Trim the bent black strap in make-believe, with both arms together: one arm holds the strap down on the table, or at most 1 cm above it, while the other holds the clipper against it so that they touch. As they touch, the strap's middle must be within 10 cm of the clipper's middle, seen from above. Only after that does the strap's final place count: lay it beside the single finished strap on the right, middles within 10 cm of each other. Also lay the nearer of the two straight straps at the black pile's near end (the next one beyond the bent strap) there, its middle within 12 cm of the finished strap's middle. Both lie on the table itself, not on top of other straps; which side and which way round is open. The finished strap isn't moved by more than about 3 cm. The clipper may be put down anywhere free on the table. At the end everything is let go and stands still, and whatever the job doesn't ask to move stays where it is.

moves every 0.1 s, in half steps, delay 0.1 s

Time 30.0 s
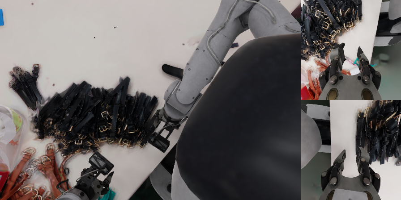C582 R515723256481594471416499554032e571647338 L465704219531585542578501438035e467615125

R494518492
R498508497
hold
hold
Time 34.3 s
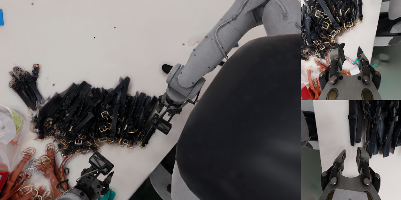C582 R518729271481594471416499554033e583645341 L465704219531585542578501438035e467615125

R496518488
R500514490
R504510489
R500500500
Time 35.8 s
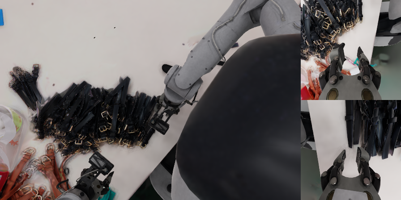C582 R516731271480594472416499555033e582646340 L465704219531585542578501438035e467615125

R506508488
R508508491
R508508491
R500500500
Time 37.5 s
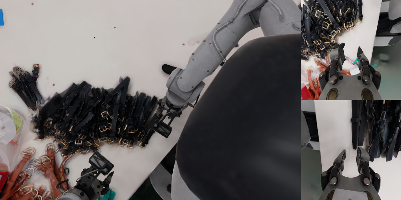C582 R518731269481594471415499553033e582647340 L465704219531585542578501438035e467615125

R503510498
R505508496
R507506492
R508508491
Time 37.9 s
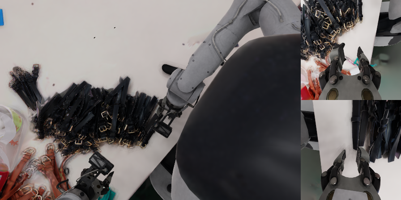C582 R519733268481594471415499553033e582648340 L465704219531585542578501438035e467615125

R510506487
R509504485
R507502487
R503502488
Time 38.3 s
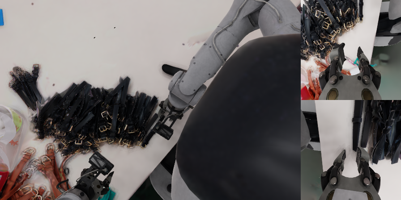C582 R520733266481594471416499553033e582649339 L465704219531585542578501438035e467615125

R500502487
R497502487
R495502486
R493502488
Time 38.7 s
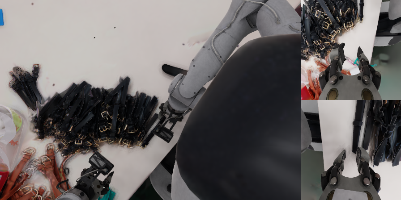C582 R520734264481594471415499553033e580650339 L465704219531585542578501438035e467615125

R493500491
R495500494
R496500495
hold
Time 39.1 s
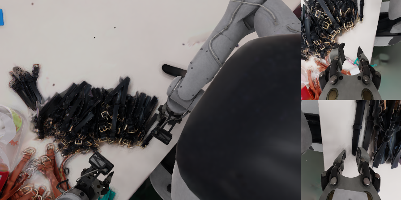C582 R519734263481594471415499553033e578650338 L465704219531585542578501438035e467615125

hold
hold
hold
R500500500500500500467
R500498500500500500467
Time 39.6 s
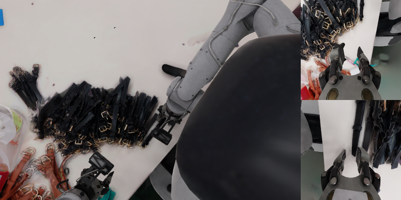C582 R519734262481594471415500553027e578651338 L465704219531585542578501438035e467615125

R500498500500500500479
R500502503500500500494
R500500503500500500495
R500500503500500500495
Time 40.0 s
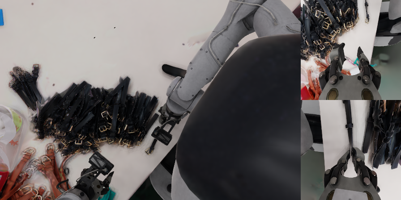C582 R519733262481594470415500553005e578651338 L465704219531585542578501438035e467615125

R501488504
R502474506
R505442516
R509416528
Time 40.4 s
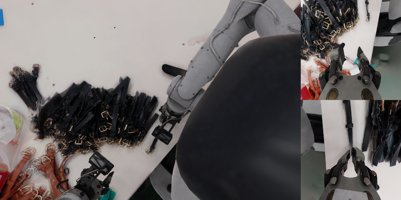C582 R520730263482594470415500553005e580648339 L465704219531585542578501438035e467615125

R521416567504510505495
R533428598505520506495
R550460621505526504495e654446503
R555480627505528504495e659450483
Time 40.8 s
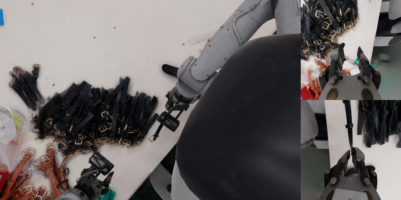C582 R525716277478594474419498559005e596638342 L465704219531585542578501438035e467615125

R567498623504530502495
R570500617504530502495
R580502613504530502495
R585502606504530502495
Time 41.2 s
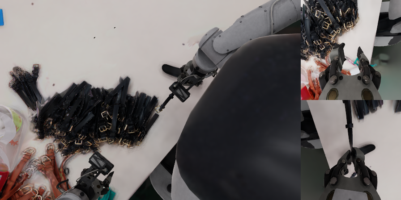C582 R537715300471594481432494573005e624628336 L465704219531585542578501438035e467615125

R591502602506530501495
R591502602506530501495
R593504597504528502495
R595504596504528502495e546440439
